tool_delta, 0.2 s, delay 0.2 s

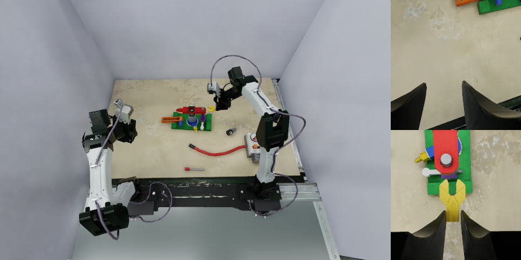R 108 805 580, -68 73 7, 10 0 99, 17. L -302 748 399, 24 69 68, 94 0 -33, 47. Camera 966, -1 88 48, 100 1 0

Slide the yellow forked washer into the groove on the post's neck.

R506495501502503501486 L500500500500500500499
